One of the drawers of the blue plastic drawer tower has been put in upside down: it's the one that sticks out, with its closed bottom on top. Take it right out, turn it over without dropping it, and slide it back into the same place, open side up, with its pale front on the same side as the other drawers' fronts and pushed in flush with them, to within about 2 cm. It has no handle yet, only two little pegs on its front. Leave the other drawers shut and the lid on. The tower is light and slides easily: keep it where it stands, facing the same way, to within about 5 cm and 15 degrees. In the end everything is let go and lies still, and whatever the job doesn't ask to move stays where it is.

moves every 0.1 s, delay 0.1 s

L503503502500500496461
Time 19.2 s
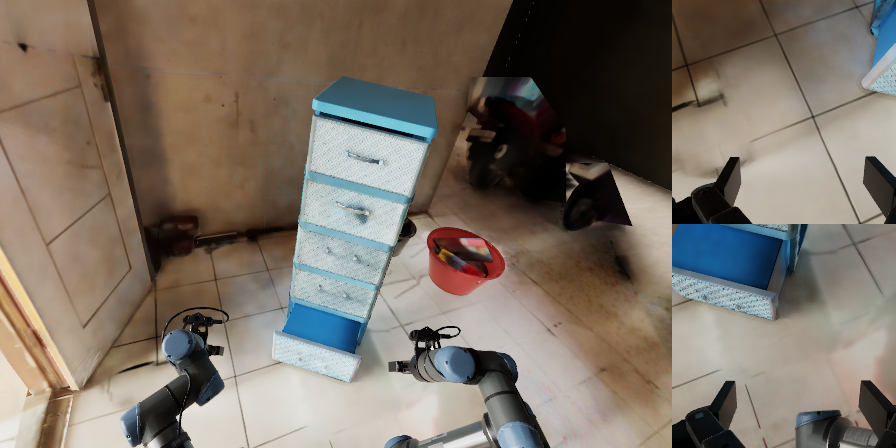C535 R594722384498588547600500505087 L431759405498587550600500504087

L507507504499499492461
L516515510499498480461
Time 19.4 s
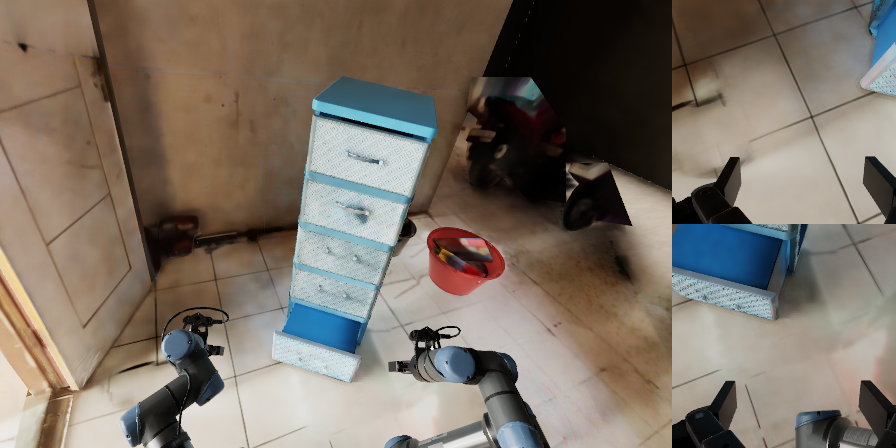C535 R594722384498588547600500505087 L432760406500587550600497504079

L523520514498496471476
L531525519497495461492
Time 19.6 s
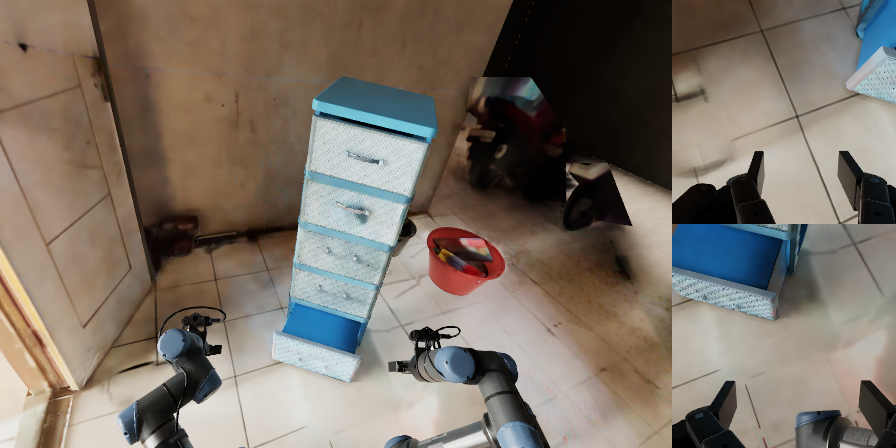C535 R594722384498588547600500505087 L435763407510587549599485506052

L535528521496494457500
L538529522495493454500
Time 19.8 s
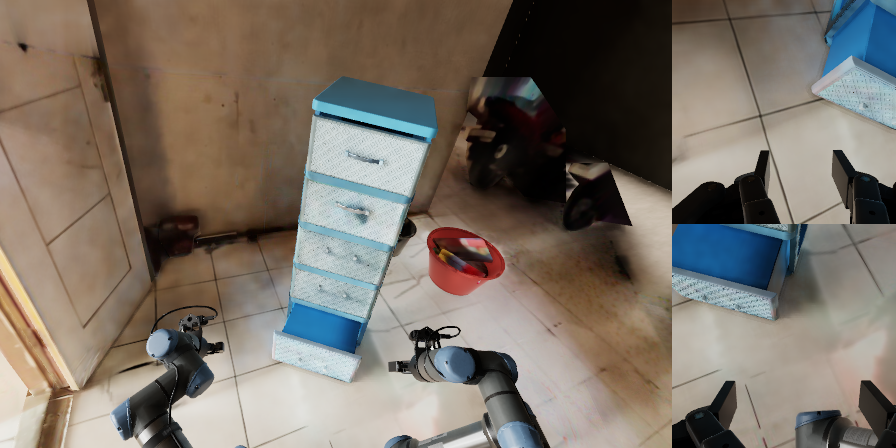C535 R594722384498588547600500505087 L441767411530582549592461509048

L538528522495493454500
L539528522494493454500
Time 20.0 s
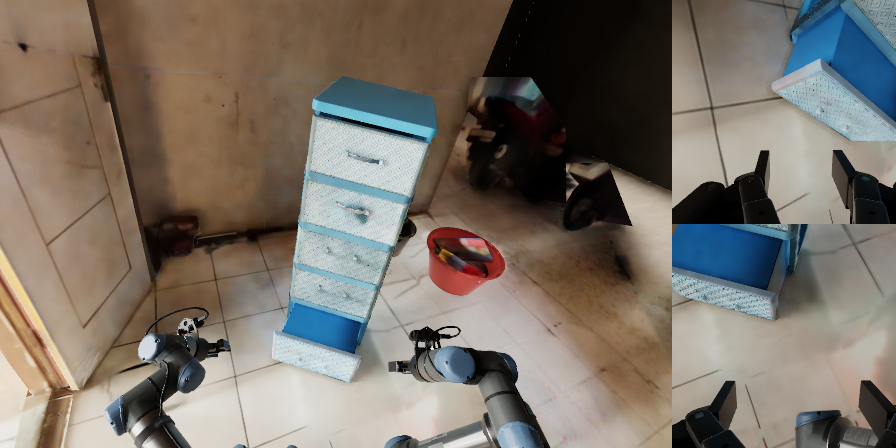C535 R594722384498588547600500505087 L448772415550572549576437514048

L539528522494492454500
L540528522493491454500
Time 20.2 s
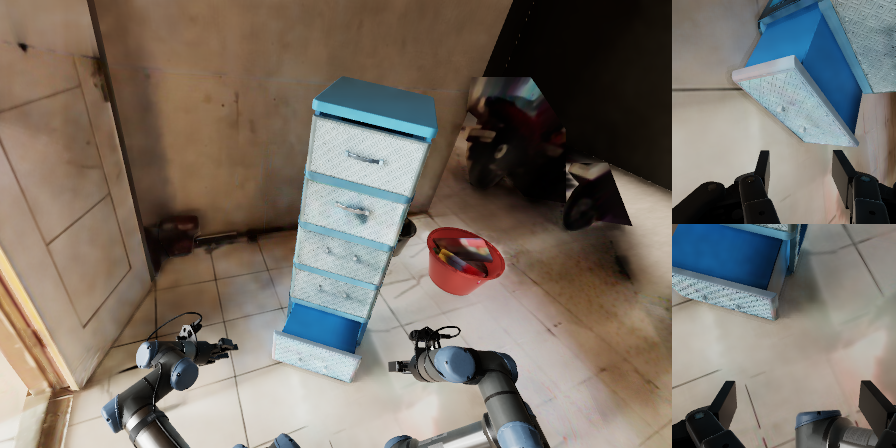C535 R594722384498588547600500505087 L454777419567556549554418519048

L540527522492490455500
L541528523490488456500
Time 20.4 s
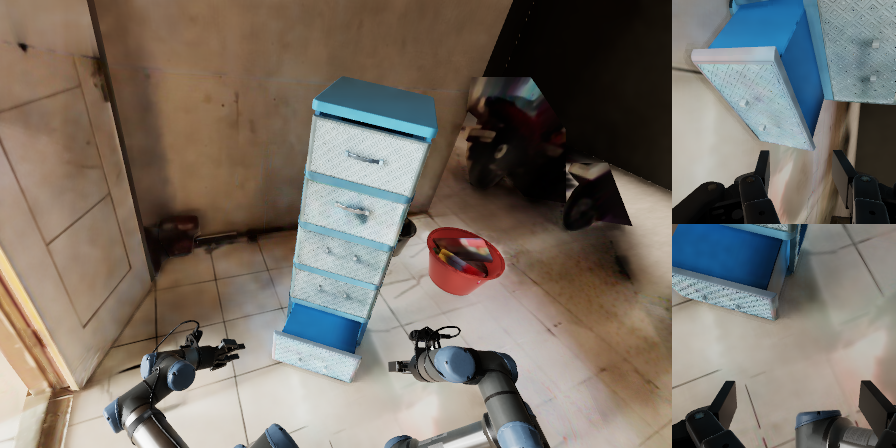C535 R594722384498588547600500505087 L462783423577537552527407525048

L542529524487486458500
L544532525483484460500
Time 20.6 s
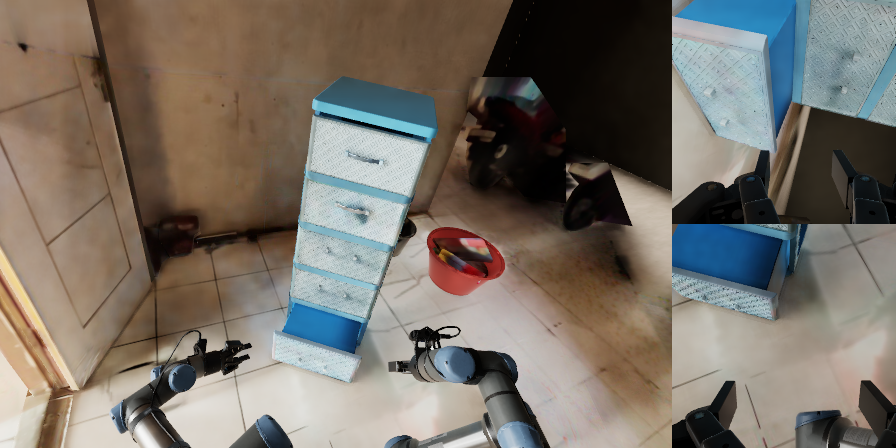C535 R594722384498588547600500505087 L469788428581518556499405531048

L542530524482484464500
L529522516486488476500
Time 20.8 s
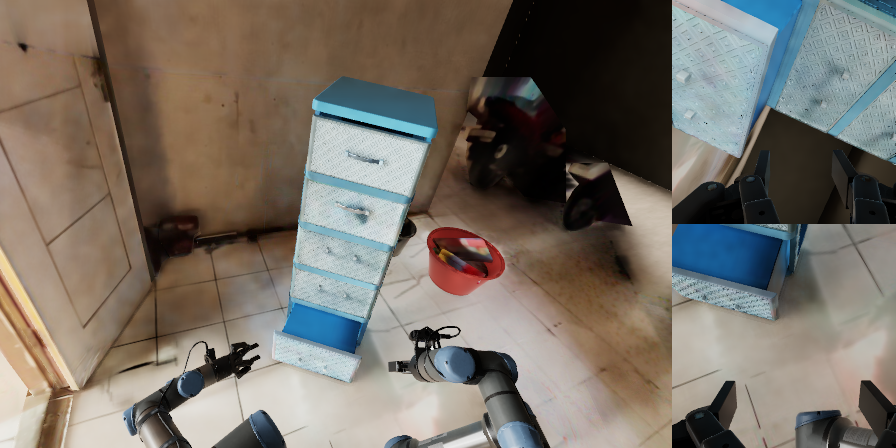C535 R594722384498588547600500505087 L477793432578504563472412539048

L528526517482486480500
L534533520476483480500
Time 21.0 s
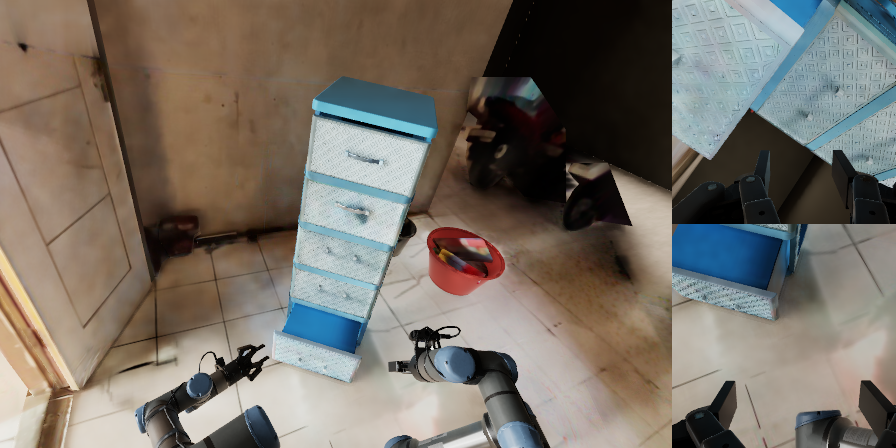C535 R594722384498588547600500505087 L482797436572498569456422544048

L545547523467478476500
L543550521465478479500
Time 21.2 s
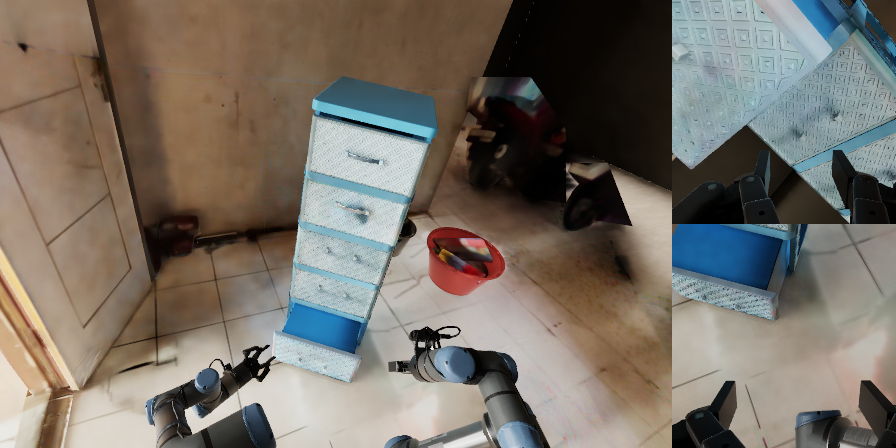C535 R594722384498588547600500505087 L489804440564500577440437549048

L541553517463477484500
L540552514462477487500
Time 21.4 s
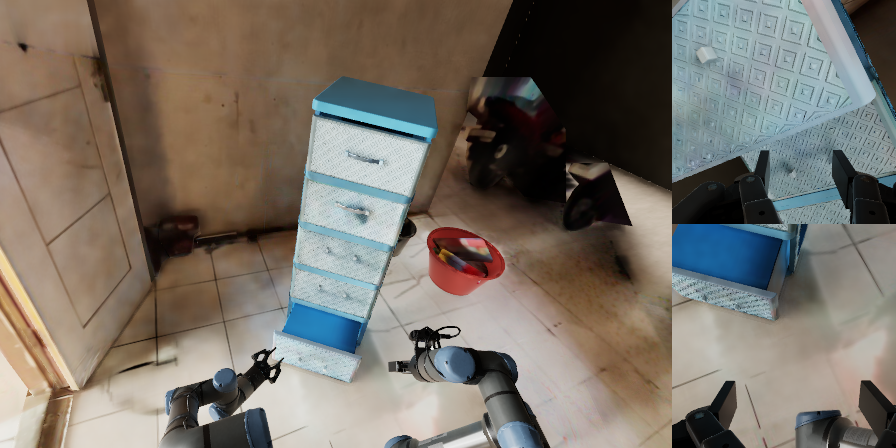C535 R594722384498588547600500505087 L496813443553510584426457552048

L538550510463476490500
L537549507464475491500
